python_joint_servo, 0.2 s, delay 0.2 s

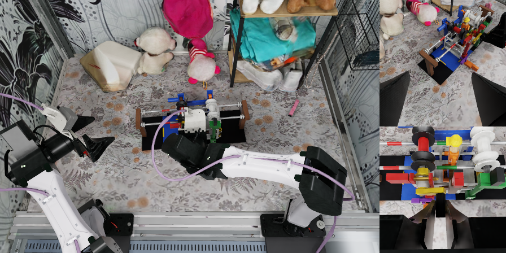R joints 68 93 65 -20 53 42, 257 9 165, 90 7 -44, 8 -100 1, 14. L joints 38 47 53 -56 79 47, 211 265 294, 71 -68 -16, -69 -72 1, 89. Camera -157 -10 963, 49 3 -87, 1 -100 -3
right.servo_j([1.182, 1.620, 1.131, -0.347, 0.932, 0.726])
right.gripper.move(0.014)
left.servo_j([0.659, 0.824, 0.932, -0.972, 1.375, 0.812])
left.gripper.move(0.089)

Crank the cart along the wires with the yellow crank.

right.servo_j([1.180, 1.624, 1.142, -0.350, 0.944, 0.741])
right.gripper.move(0.007)
left.gripper.move(0.090)
